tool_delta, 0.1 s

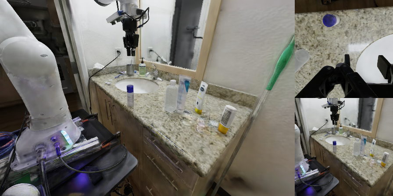R -91 67 677, 1 99 -10, -57 9 82, 50. Camera 330, 1 45 90, 100 -2 0

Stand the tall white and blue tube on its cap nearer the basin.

R482456508499498526501
